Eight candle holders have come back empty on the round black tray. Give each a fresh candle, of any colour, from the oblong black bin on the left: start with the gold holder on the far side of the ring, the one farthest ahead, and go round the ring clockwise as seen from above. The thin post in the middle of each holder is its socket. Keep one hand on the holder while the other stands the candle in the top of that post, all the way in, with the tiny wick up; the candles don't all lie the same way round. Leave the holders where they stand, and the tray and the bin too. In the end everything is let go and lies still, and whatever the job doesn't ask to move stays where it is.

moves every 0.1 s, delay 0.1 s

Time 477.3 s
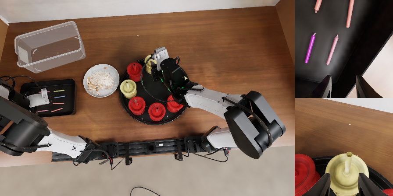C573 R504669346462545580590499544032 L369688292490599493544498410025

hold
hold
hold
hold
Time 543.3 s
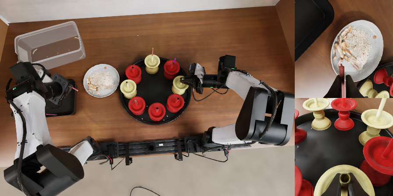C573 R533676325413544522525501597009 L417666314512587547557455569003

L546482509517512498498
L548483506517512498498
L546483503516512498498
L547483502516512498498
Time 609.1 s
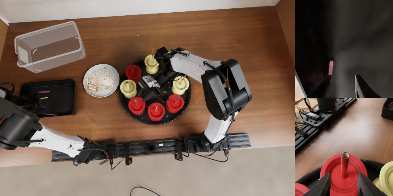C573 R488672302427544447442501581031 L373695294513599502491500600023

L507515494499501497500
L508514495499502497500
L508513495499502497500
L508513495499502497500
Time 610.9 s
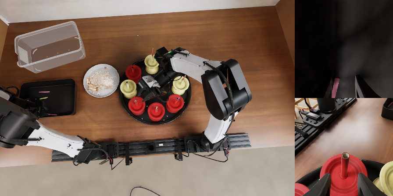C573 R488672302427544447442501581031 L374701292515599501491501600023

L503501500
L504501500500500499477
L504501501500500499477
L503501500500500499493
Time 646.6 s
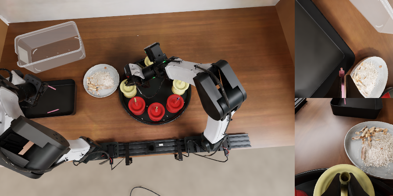C573 R471677320414544475473501596009 L390667316506583556553450568003

L554476507525524507497
L554476506524524507497
L555477505524524507497
L555477506524524507497
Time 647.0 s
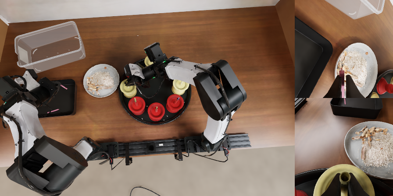C573 R471677320414544475473501596009 L404665317511571570569444546003

L555478505524523506497
L555478505523523506497
L555479504523523505497
L555480503522523506497
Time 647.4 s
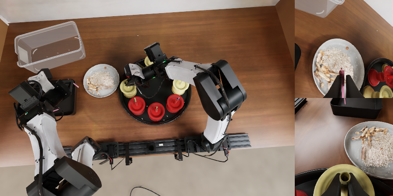C573 R471677320414544475473501596009 L418662318520556581580443519003

L556481501521522505497
L555482499521522505497
L554482498520521504497
L554485496519521504497
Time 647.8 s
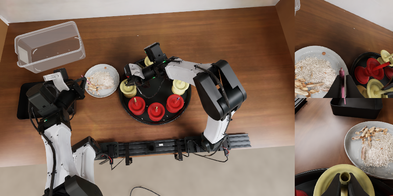C573 R471677320414544475473501596009 L433659320532540586587451490003

L553486494518521504497
L551490490518520504497
L550492488518520504497
L549495488517518504497
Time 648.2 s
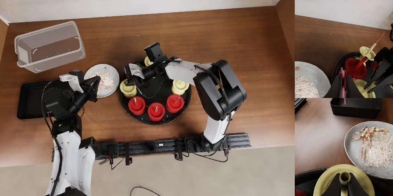C573 R471677320414544475473501596009 L449656320547524585585463463003

L545497489515516504497
L533497493511511503497
L525501499506507503497
L522501503505505502497
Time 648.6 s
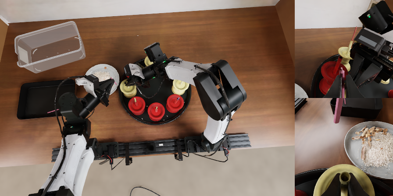C573 R471677320414544475473501596009 L462656318560514579579473445003

L520500504505504502497
L517500503504503502497
L514498502504503502497
L512496502505502502497
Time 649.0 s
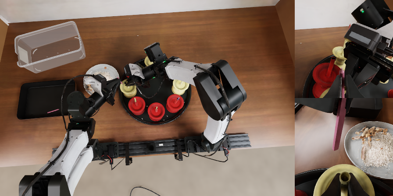C573 R471677320414544475473501596009 L468659319563513577577476441003

L512496502505503501497
L512496501505503501497
L512497501504503501497
L511496500504503501497
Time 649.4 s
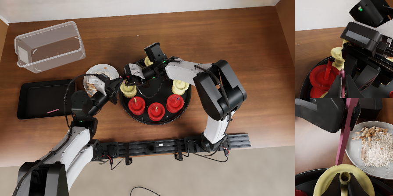C573 R471677320414544475473501596009 L470660320563513576577477440003

L509494500504502501497
L507492499504502501497
L506491499504502501497
L506490499504503501497
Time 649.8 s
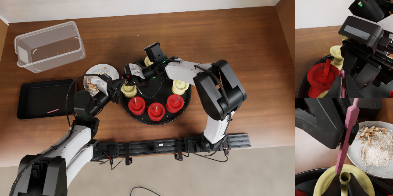C573 R471677320414544475473501596009 L471661321563513576577477440003

L506490499505503501497
L506490499505503501497
L505490499505502501497
L503490500504502500497
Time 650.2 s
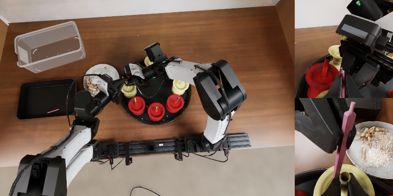C573 R471677320414544475473501596009 L472661320564513575576478439003

L501492501503501500497
L501495502
L501495502
L500495502
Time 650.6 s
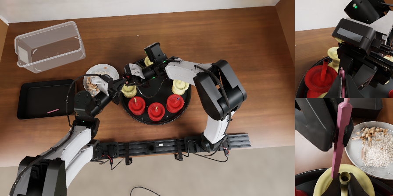C573 R471677320414544475473501596009 L472660320565512575576479438003

L500497502
L500498501
hold
hold
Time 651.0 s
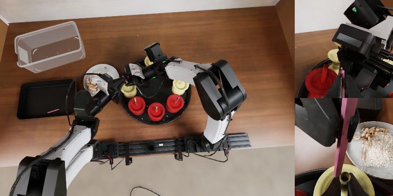C573 R471677320414544475473501596009 L472659321565511575576480438003

hold
L499502502
L498504504500499500497
L499506503498500500497
L499508501
L499506501497500500497
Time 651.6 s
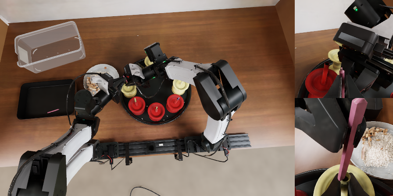C573 R471677320414544475473501596009 L473660321565511575576480438003

L499507500497499500497
L498507500497499500497
L498509500496499500497
L498508499496499500497
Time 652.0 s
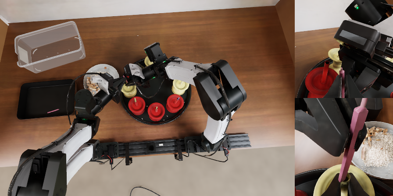C573 R471677320414544475473501596009 L473660322565512575576479438003

L498508499496499500497
L498507499497499500497
L498507499497499500497
L498507499497499500497
L498508499497499500497
L498507499497499500497
L498507499497499500497
L498506499
L500500500500500500497
L500500500
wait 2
L500499500504500504497
L499499500508501508497
L499500499510502512497
L499502499511502514497
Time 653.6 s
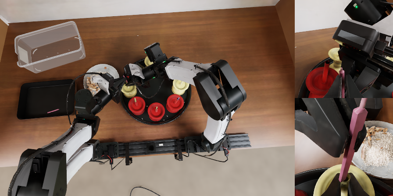C573 R471677320414544475473501596009 L473661321565512575576483437003

L499503500508501511497
L498504501505500507497
L500504500504501505497
L502504500504501505497
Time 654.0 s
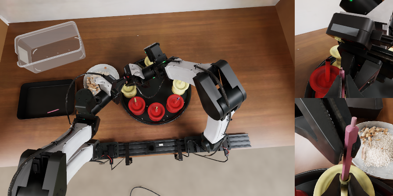C573 R471677320414544475473502596009 L473662321566514574575493434003

L503505499503502506497
L502504499503501505497
L502502500503500504497
L501502500501500503497
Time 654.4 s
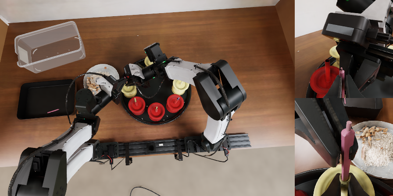C573 R471677320414544475473501596009 L473662321567514573574497433003

hold
L500502501
L500502501
L499502501
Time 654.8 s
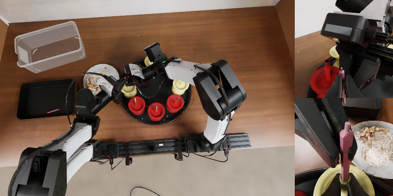C573 R471677320414544475473501596009 L474662321567514573574499433003

L499501501
hold
L499501501
hold
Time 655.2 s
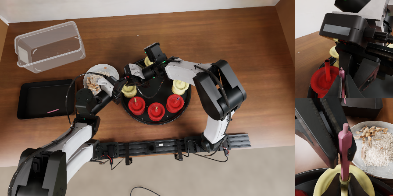C573 R471677320414544475473501596009 L474662321567515573574500433003

hold
hold
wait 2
L499500501500499500514
L499500501500499500510
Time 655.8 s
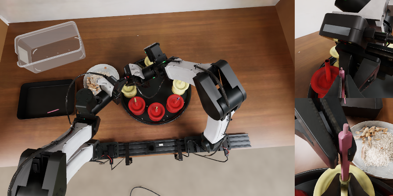C573 R471677320414544475473501596009 L474663321566515573574500433005

L491489495499500502507
L485473487499504504500
L485455488505506504500
R500500501500501500504 L482447494508511507500
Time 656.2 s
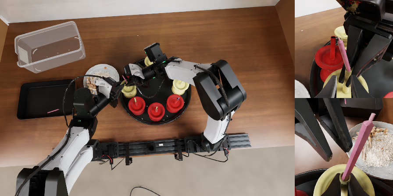C573 R471677320414544475472502596009 L468667318560530574578494438014

L477457494504514511500
L485465495506514509500
R502501501500501499515 L485470499510517511500
R503500502500501499515 L479483501505517513500
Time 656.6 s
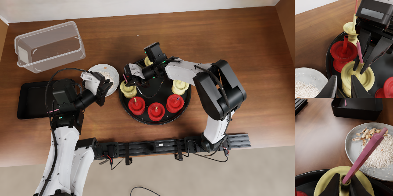C573 R471676320414543474472501596016 L458659317559542569577496436014

R503500502500501499507 L481485504506515511500
R508496503500502499505 L479484507509515513510
R514493504500503499505 L474487506507515514510
R514491505501503499500 L476487508508513512506
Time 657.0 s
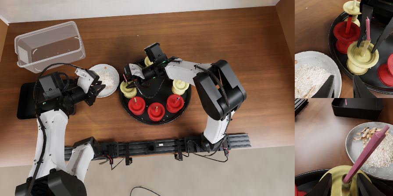C573 R472676319414543474473502596030 L449662315559558557571496430021

R515490507501507500500 L471490509508513514500
R516493507501510500500 L466494506505512516500
R516497505499510499500 L469494508505510514500
R514503507497514497500 L467497507505510515500
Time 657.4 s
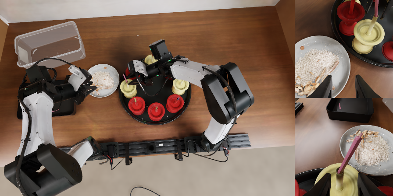C573 R475671322411541480478499598031 L439663315556568547564500423024

R512508510497519496500 L463498503502509516500
R511510509496518495500 L467498504502508514500
R512511510494521495500 L465500501501508515500
R512511513495523495500 L463502498498508516500
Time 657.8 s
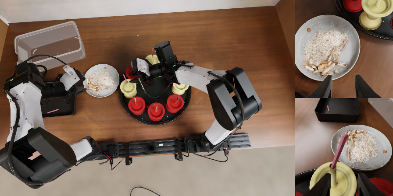C573 R477670325409540493491497600031 L429665313548579538558504418024

R512511510494520495500 L467501499499506513500
R512511512494522495500 L466502497499507514500
R512511513495523496500 L463503493497507515500
R511511510496521496500 L468502496498505513500
